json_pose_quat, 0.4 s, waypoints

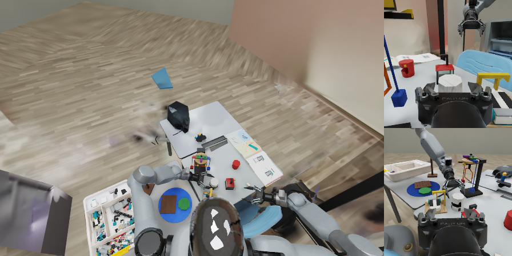R 354 -264 162, 28 86 -43, 95 -30 0, 73. L 456 -82 64, -9 -96 -28, -100 9 -1, 82. Camera -56 63 1292, 64 2 -77, 5 -100 1
{"right": {"position": [0.354, -0.264, 0.162], "rotation": [0.314, -0.681, -0.499, -0.434], "gripper": 0.073}, "left": {"position": [0.456, -0.082, 0.064], "rotation": [0.440, 0.537, -0.594, 0.406], "gripper": 0.082}}

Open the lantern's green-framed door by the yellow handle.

{"right": {"rotation": [0.315, -0.681, -0.500, -0.433], "gripper": 0.074}, "left": {"position": [0.440, -0.042, 0.117], "rotation": [0.400, 0.570, -0.609, 0.380], "gripper": 0.050}}
